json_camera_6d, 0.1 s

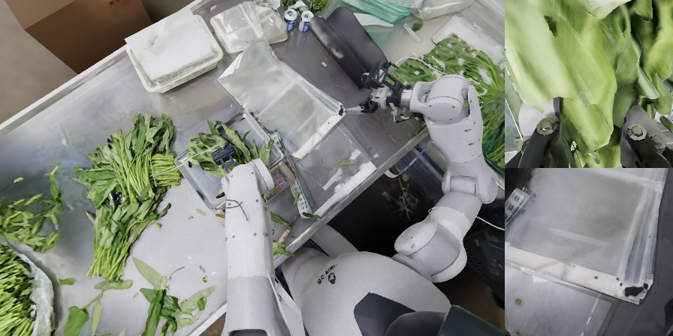R 327 -239 759, -73 -24 64, 47 -85 23, 126. L -29 44 752, -8 4 100, 86 -50 9, 25. Camera 935, 0 -21 -98
{"right": {"position": [0.327, -0.239, 0.759], "rotation": [-0.487, -0.468, -0.737, 0.472, -0.851, 0.229], "gripper": 0.126}, "left": {"position": [-0.029, 0.044, 0.752], "rotation": [-0.497, -0.868, -0.005, 0.864, -0.496, 0.089], "gripper": 0.025}}

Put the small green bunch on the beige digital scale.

{"right": {"position": [0.327, -0.239, 0.759], "rotation": [-0.487, -0.468, -0.737, 0.472, -0.851, 0.229], "gripper": 0.126}, "left": {"position": [-0.019, 0.019, 0.758], "rotation": [-0.439, -0.898, -0.008, 0.896, -0.438, 0.075], "gripper": 0.000}}
